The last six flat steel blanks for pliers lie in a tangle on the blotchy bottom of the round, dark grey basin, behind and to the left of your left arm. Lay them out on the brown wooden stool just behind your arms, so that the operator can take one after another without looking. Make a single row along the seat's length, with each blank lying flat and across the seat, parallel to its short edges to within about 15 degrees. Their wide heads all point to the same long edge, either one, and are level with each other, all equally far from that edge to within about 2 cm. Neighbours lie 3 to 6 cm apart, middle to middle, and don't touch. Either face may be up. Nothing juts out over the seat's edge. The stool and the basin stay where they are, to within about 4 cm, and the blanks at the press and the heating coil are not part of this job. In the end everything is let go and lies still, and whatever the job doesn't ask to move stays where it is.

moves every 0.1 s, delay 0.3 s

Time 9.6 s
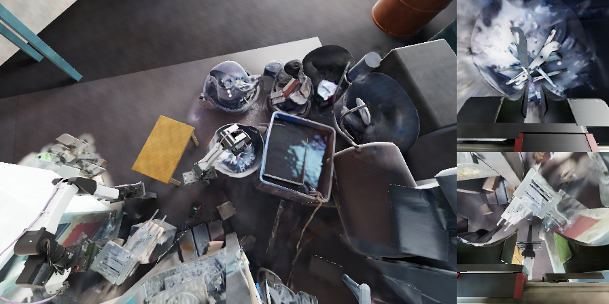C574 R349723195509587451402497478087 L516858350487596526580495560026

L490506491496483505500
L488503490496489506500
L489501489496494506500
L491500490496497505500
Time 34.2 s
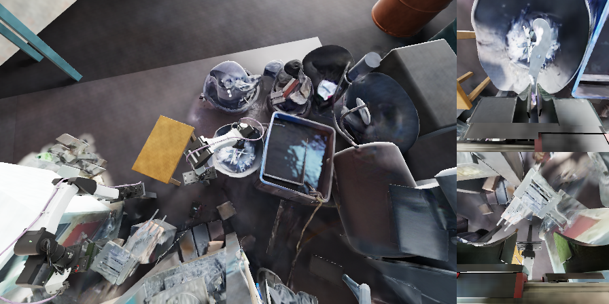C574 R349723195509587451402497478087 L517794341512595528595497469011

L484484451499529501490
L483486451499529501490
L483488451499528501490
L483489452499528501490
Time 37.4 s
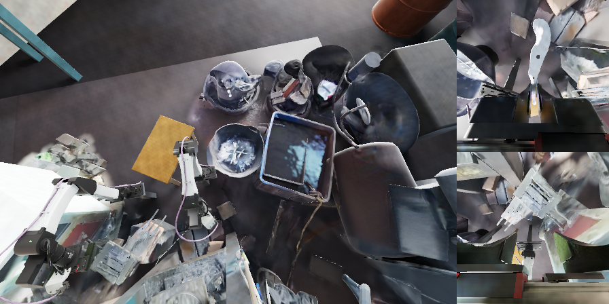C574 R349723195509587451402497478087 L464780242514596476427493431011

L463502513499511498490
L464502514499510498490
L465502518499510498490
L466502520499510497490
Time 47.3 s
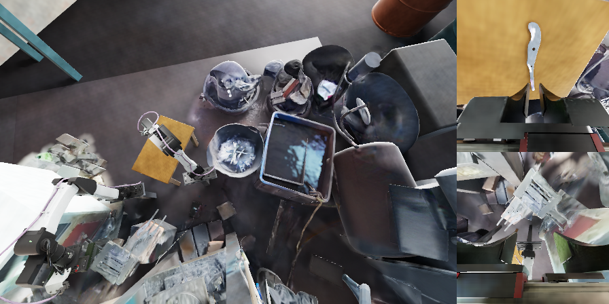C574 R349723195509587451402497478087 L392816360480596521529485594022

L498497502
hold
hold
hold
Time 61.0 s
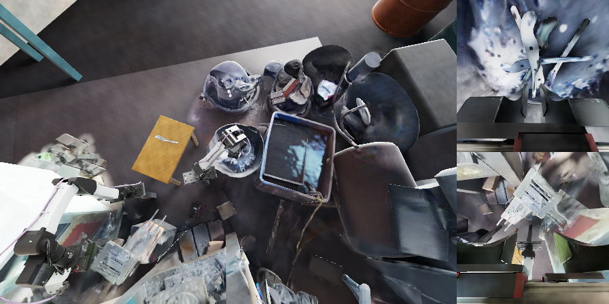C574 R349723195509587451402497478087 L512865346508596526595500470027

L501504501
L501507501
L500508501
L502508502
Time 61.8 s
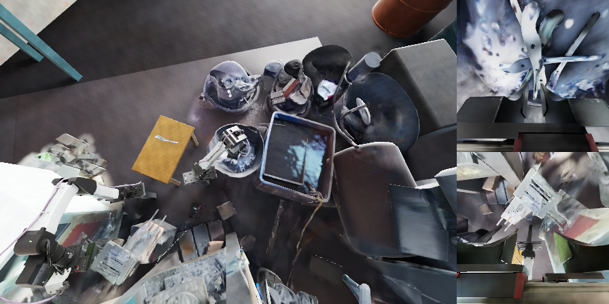C574 R349723195509587451402497478087 L511868345507597525595501470027

L507501506
L507501506
L507500506
L507501505
L506500505
L506500505
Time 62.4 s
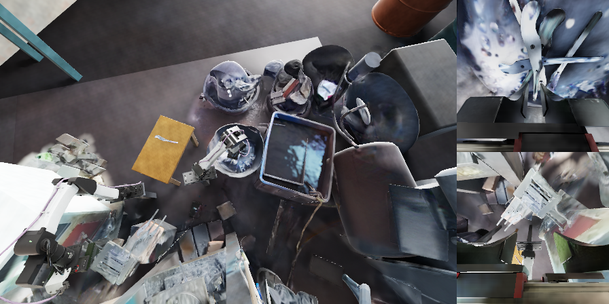C574 R349723195509587451402497478087 L511869345507597525595501470026

L506500505
L506500505
L506500505
L506500505
L506500505501500498474
L506500505501500498474
L502500504501500499488
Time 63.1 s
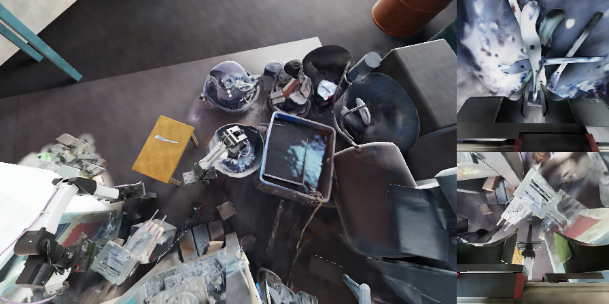C574 R349723195509587451402497478087 L511869345507597525595501470026

L500500502501500500490
L500500502501500500490
L500500502501500500490
L500500502
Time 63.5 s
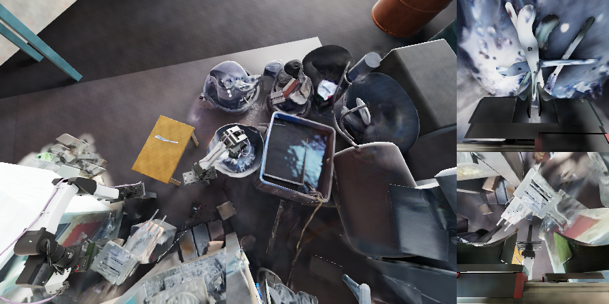C574 R349723195509587451402497478087 L513869346508596525595500470011

L500501502
L500493502
L500486502
L500471503
L501456503
L502440504500508499490
L503432504499516500490
L498432499498524502490
L492435492495528504490
L488438487494530505490
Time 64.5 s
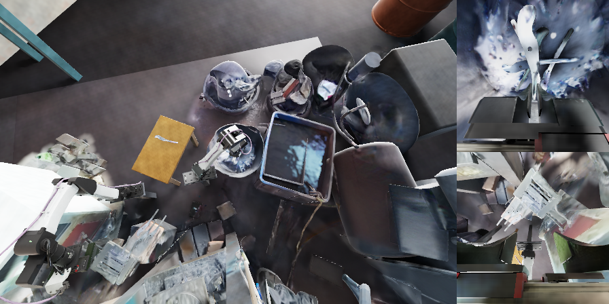C574 R349723195509587451402497478087 L516858349512595529595498468011

L487439485493531506490
L488439484492531506490
L488438483492532505490
L491436485492532504490
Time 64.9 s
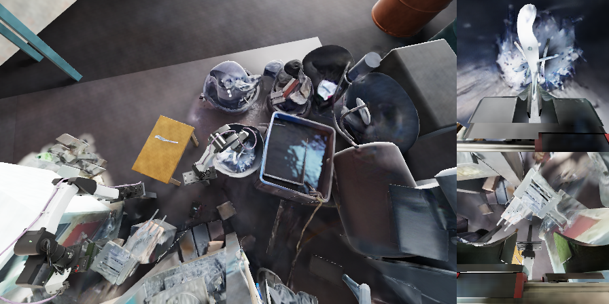C574 R349723195509587451402497478087 L519838354519593530585500447011

L493433486493532503490
L494451486493524502490
L492470484493517502490
L489486482492510502490
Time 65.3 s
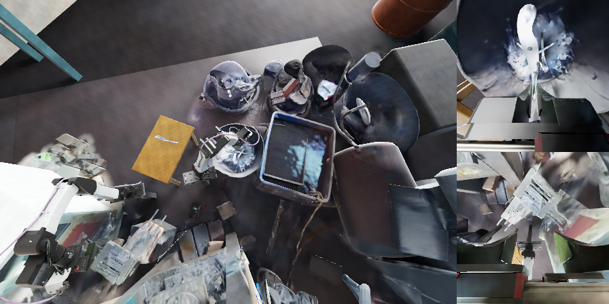C574 R349723195509587451402497478087 L519821353521595523568503427011

L490491483493507502490
L494490486494505500490
L496489488495504499490
L497489490496503498490
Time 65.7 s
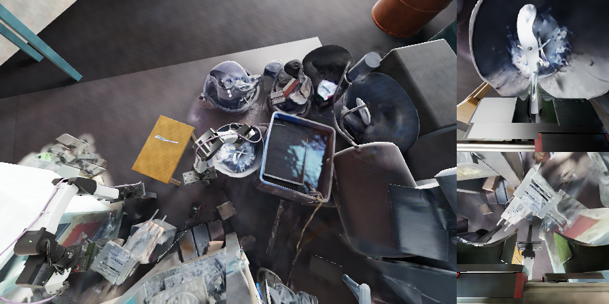C574 R349723195509587451402497478087 L520814353523596519557503418011

L498491494497502498490
L498496495
L498501496
L498502497
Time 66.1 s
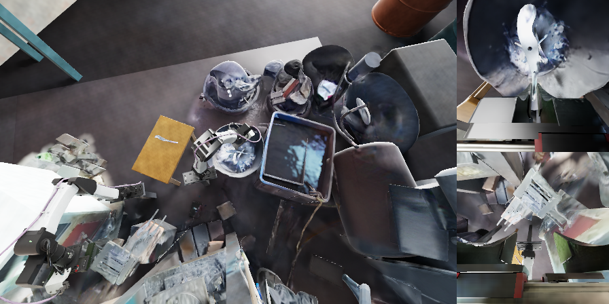C574 R349723195509587451402497478087 L519812351524596515554500416011

L499502499
hold
hold
hold
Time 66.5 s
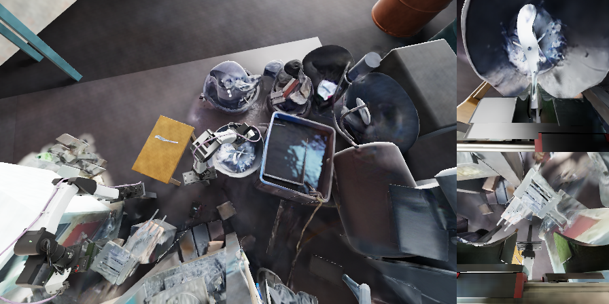C574 R349723195509587451402497478087 L519811350524596513553498415011

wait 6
L497484492
L496466485
L492453471
L490447459
L487457453
L482472452499496504490
L478482455498495506490
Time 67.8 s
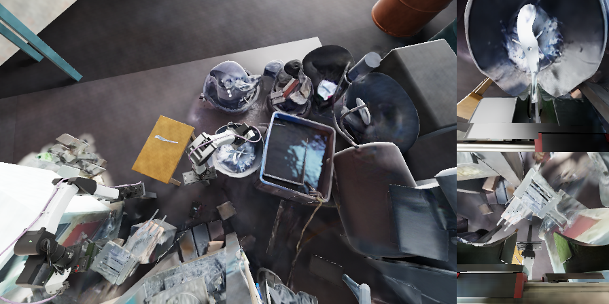C574 R349723195509587451402497478087 L518802345526596513552498415011

L479485458499495506490
L480484460500494504490
L482483461501494503490
L482485460501494503490
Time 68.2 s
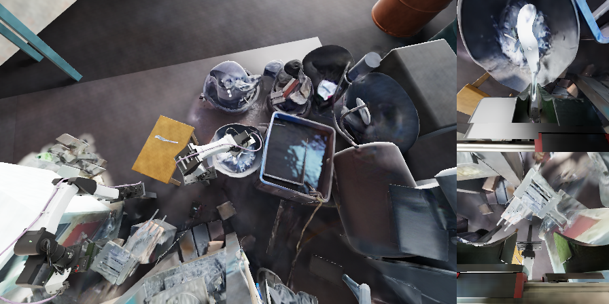C574 R349723195509587451402497478087 L516792330528595512550497413011

L482487461501494503490
L481489461501493504490
L480490462501494503490
L480491462502496503490
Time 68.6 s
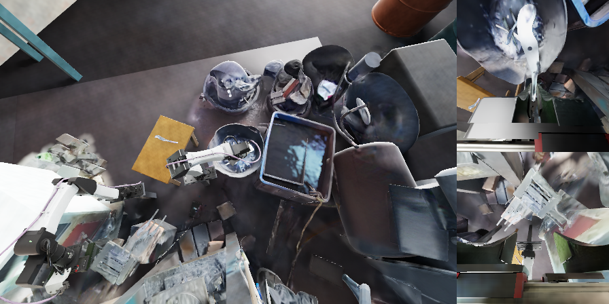C574 R349723195509587451402497478087 L512786314528595511548496412011

L481493466502496503490
L482494467503503503490
L482496467503510502490
L482495466503516501490
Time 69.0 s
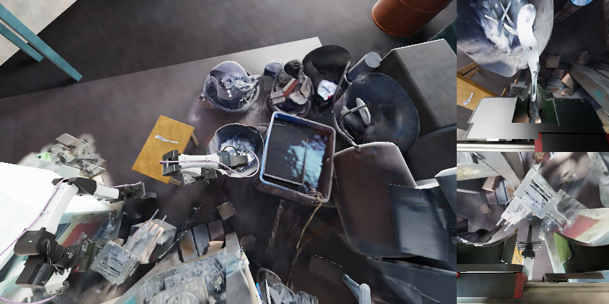C574 R349723195509587451402497478087 L509783301527596509545496411011

L482496466503519500490
L480497467504519500490
L480498467504520500490
L478498468504520500490
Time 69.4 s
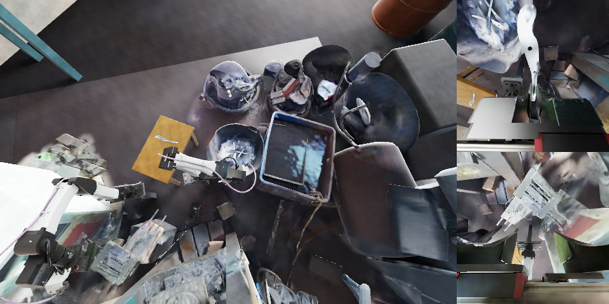C574 R349723195509587451402497478087 L505782287528596504529496404011

L477498470503520499490
L475498472503520499490
L474498473503520498490
L472498476503520498490
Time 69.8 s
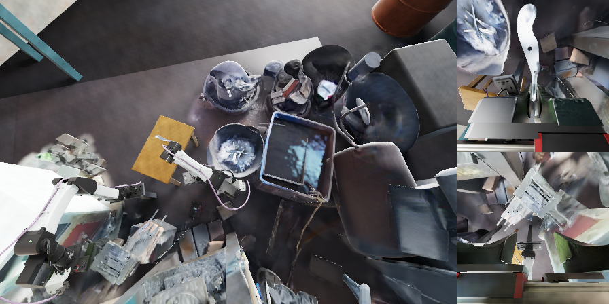C574 R349723195509587451402497478087 L497781271527596496496497400011

L471498478503520498490
L469498481502520498490
L467498483502520497490
L466498486502520497490
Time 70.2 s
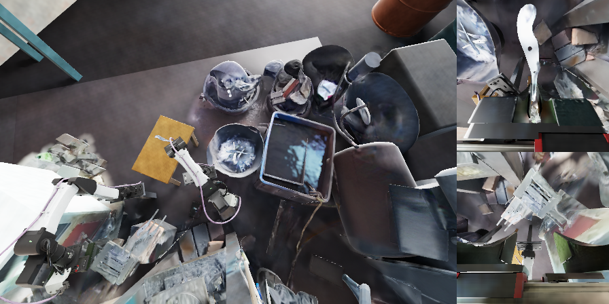C574 R349723195509587451402497478087 L488781261524596489471496404011

L465497488502520497490
L464497492502520497490
L464497494502520496490
L463497497501520496490
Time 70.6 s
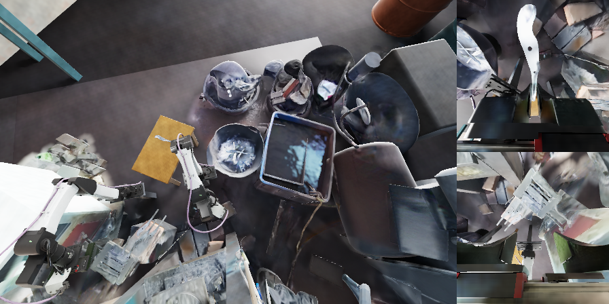C574 R349723195509587451402497478087 L475781253520596482444496417011

L464497499501520496490
L464497503501520496490
L464497505501520496490
L464497509500520496490
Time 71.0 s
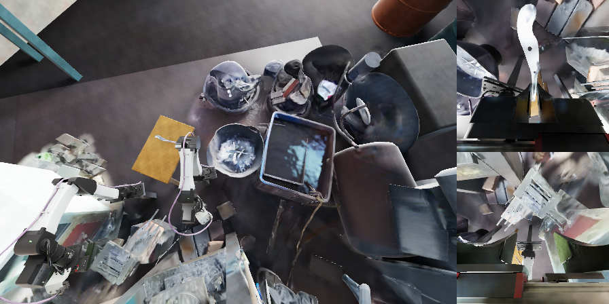C574 R349723195509587451402497478087 L460781250514596477423496437011

L465497511500520496490
L467496514499520497490
L468496516499520497490
L469496519498521497490
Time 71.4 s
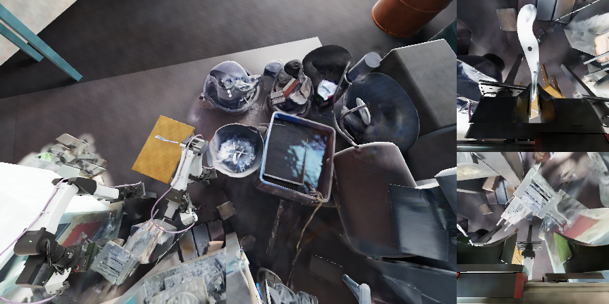C574 R349723195509587451402497478087 L445782252507597475408497462011

L470496522498521497490
L473496525498521496490
L475496526498520496490
L478496528497520497490
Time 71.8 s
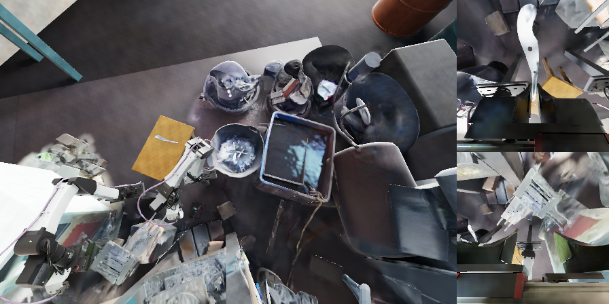C574 R349723195509587451402497478087 L432782258499597474401496490011

L479495529497520498490
L481495531497520498490
L482496532496520498490
L483497532496521498490
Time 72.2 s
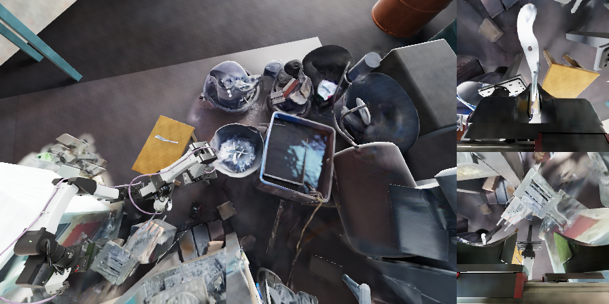C574 R349723195509587451402497478087 L422782269492597476402497520011

L483498532496521499490
L482498532496520500490
L480499533496520502490
L476500533496521503490
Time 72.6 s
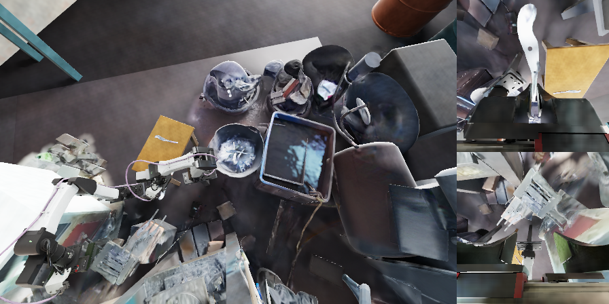C574 R349723195509587451402497478087 L415783282487597479412498547011

L474502534497521504490
L470504535497522506490
L469505536498523507490
L469506537498524507490
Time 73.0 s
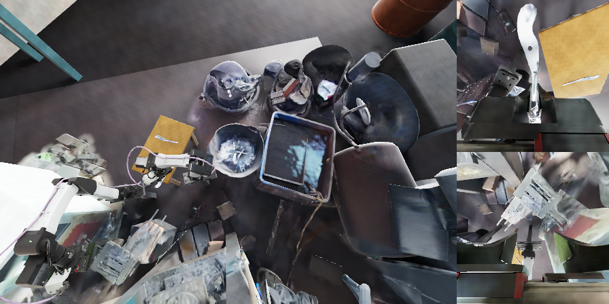C574 R349723195509587451402497478087 L413785295487598483428502570011

L468507539499525507490
L469509540499526507490
L469511541500527507490
L469512543501527507490
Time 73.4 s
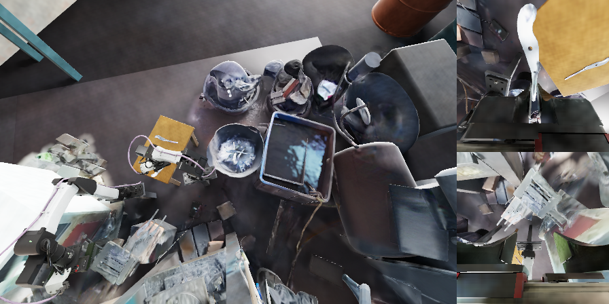C574 R349723195509587451402497478087 L408789307483598487448502586011

L469513544502528506490
L469514546502528506490
L470515547503529506490
L471518547503529505490
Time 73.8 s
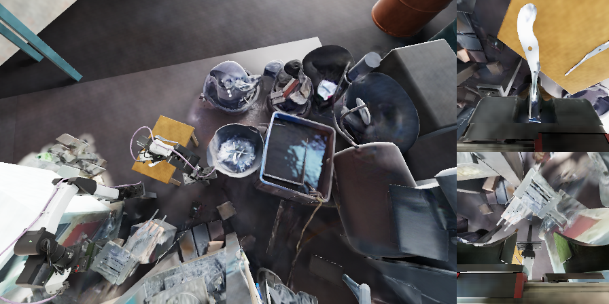C574 R349723195509587451402497478087 L403795319480597491474503596011

L472519547504530505490
L473522545504530505490
L475524544504530505490
L477527538504530505490
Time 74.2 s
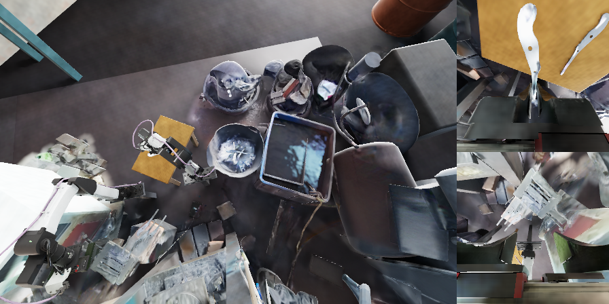C574 R349723195509587451402497478087 L398802331478598497501503600011

L479528534504530505490
L482519526504523505490
L483517521504516505490
L485516518504511505490
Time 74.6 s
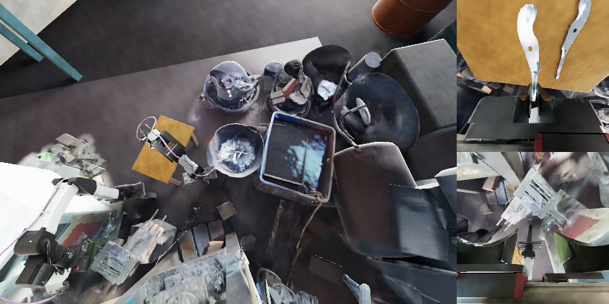C574 R349723195509587451402497478087 L394811341480598504529502596011

L487518516503509504490
L490519514503508503490
L492514512502506503490
L493512510502504503490
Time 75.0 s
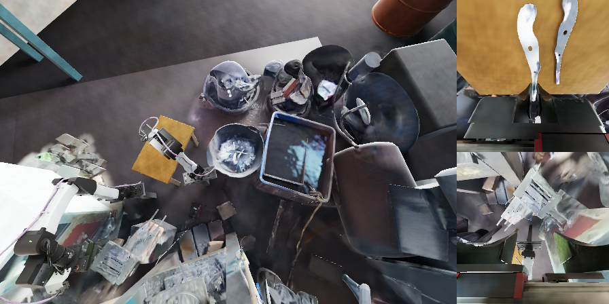C574 R349723195509587451402497478087 L392817345479597509543501590011

L495512509502503502490
L497514507501502501490
L498516506
L499517505
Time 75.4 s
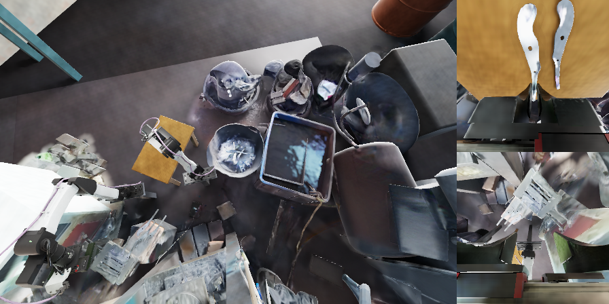C574 R349723195509587451402497478087 L390820347478597512547500588011

L499515505
L499512505
L498509505
L498508505
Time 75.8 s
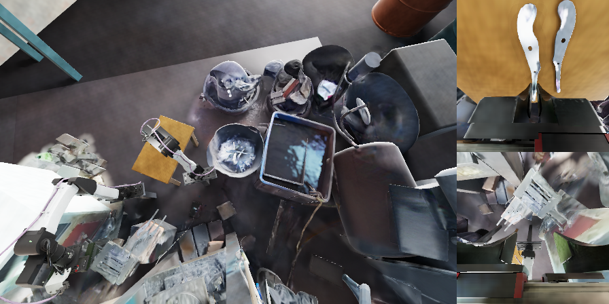C574 R349723195509587451402497478087 L390823347479597511547500588011

L499508505
L500506504
L500503503
L499501502
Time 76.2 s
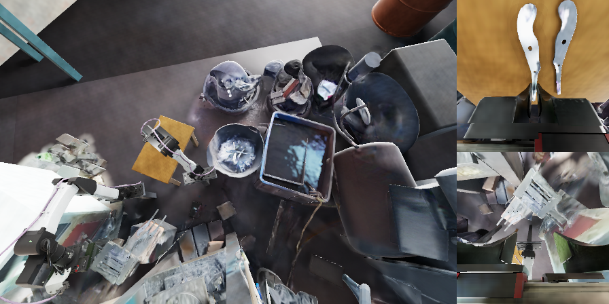C574 R349723195509587451402497478087 L389824347478597512547500588011

hold
hold
hold
hold
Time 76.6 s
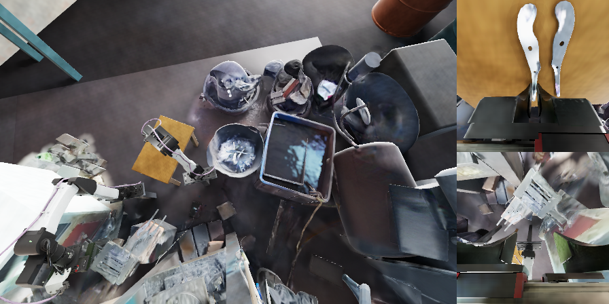C574 R349723195509587451402497478087 L389825348478597512548500588011

hold
L501502499
L501505499
L501505499500500500514
L501503499500500500512
L501503499500500500510
L503503503
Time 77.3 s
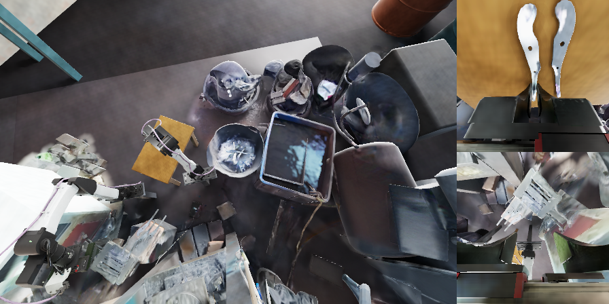C574 R349723195509587451402497478087 L389826348478597512548500588011

L503503503
L503503503
L503496503
L503489503
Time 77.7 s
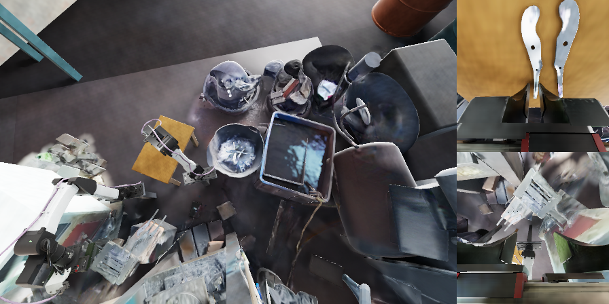C574 R349723195509587451402497478087 L389826347477597511549502587021

L503467503
L503445503
L501446504
L498457504
L502477500
L507489495498499497500
L505489497
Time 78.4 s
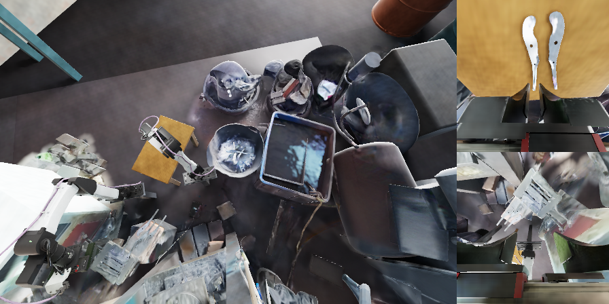C574 R349723195509587451402497478087 L388816349476596514549500587021

L503489499
L501489501
L499489502
L498491503
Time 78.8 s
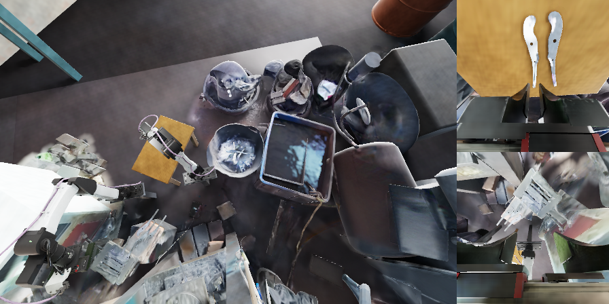C574 R349723195509587451402497478087 L389815348478597512549500587021

L498495502
hold
hold
hold
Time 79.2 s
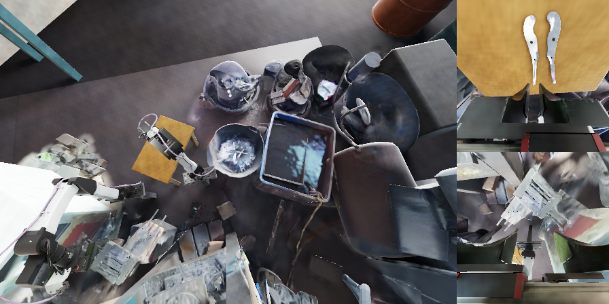C574 R349723195509587451402497478087 L389812348477597513549500587021

L504488487499491500500
L508475474498483501500
L511470462497479501500
L515475452495478500500
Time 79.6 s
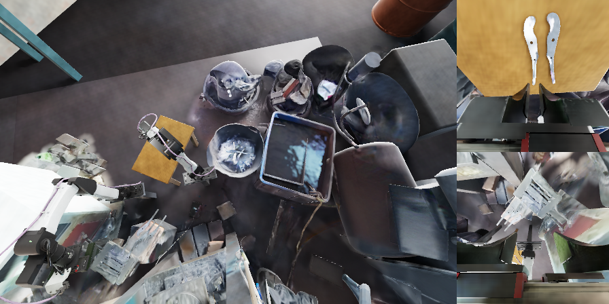C574 R349723195509587451402497478087 L389812348477597513548500588021

L517487444492478498500
L520494442491479496509
L520494443491479497509
L519493444491480498505
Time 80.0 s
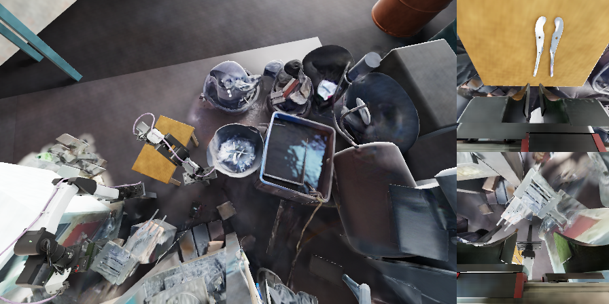C574 R349723195509587451402497478087 L391800342472595512533497594021

L519493445491480498500
L520494444491480497500
L521495444491481496500
L522496444491481495500
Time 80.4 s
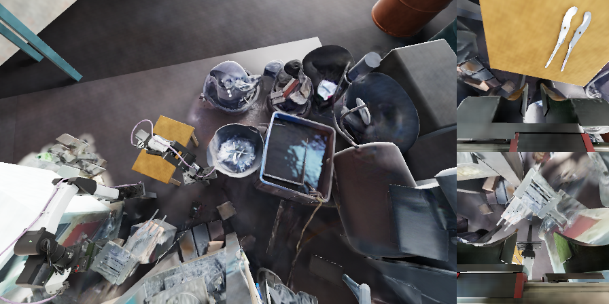C574 R349723195509587451402497478087 L395795327472596504513500599029

L523497445491481495500
L523498446492482494500
L525499446492482494500
L525500446492482494500
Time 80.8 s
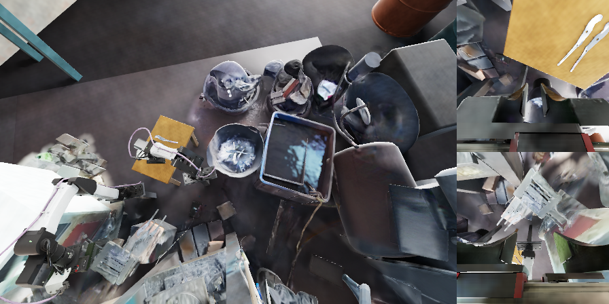C574 R349723195509587451402497478087 L399790312472596496493502600029

L526501447492484493500
L527502448492485492500
L528503448493486491500
L529504449493487491500
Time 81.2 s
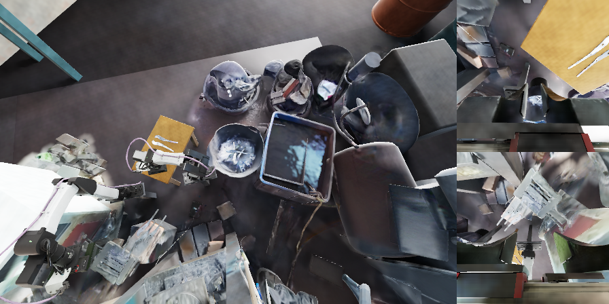C574 R349723195509587451402497478087 L404786297475596489471504596029

L531505451494487491500
L532505453495488491500
L533506454495488491500
L535506457496488490500
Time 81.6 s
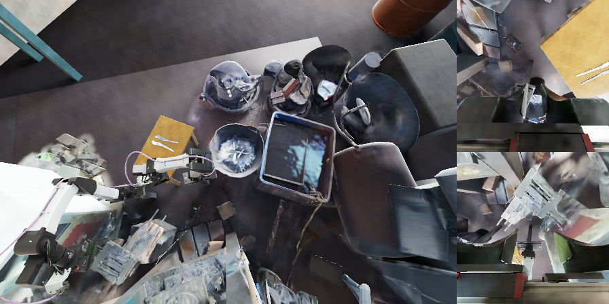C574 R349723195509587451402497478087 L409785282480596482452506587029

L538507459497489490500
L540507461497489490500
L543507465498489491500
L545507469499489491500
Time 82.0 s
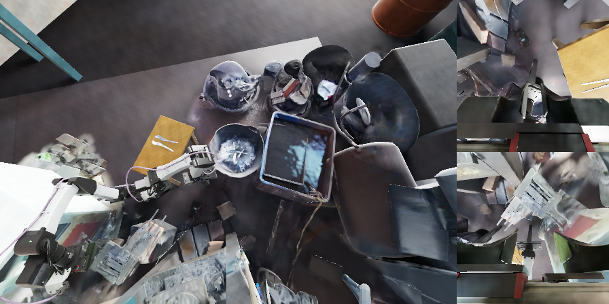C574 R349723195509587451402497478087 L418784266488597477434510574029

L546507472499489491500
L548507477500489491500
L550508481501489491500
L551508483502489491500
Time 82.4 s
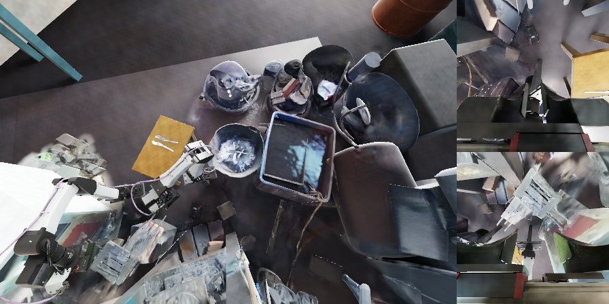C574 R349723195509587451402497478087 L428784256495597474423512562029

L552507488502489491500
L552507493503489492500
L552508496503489492500
L552507501504489493500
